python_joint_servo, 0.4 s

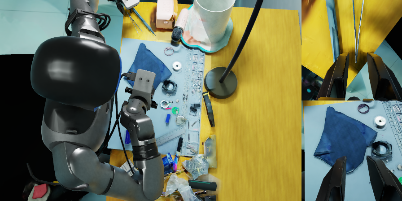R joints -64 -18 67 -33 85 52 -43, 136 118 95, 15 73 -67, 98 -20 0, 25. L joints 22 71 19 64 -16 -48 -77, 46 417 14, 20 -30 -93, -82 -57 1, 22. Camera 165 -155 915, -2 27 -96, 100 6 0
right.servo_j([-1.121, -0.322, 1.173, -0.573, 1.488, 0.900, -0.754])
right.gripper.move(0.025)
left.servo_j([0.384, 1.233, 0.323, 1.125, -0.275, -0.839, -1.339])
left.gripper.move(0.022)

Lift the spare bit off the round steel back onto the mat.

right.gripper.move(0.026)
left.servo_j([0.459, 1.250, 0.343, 1.050, -0.314, -0.801, -1.329])
left.gripper.move(0.023)
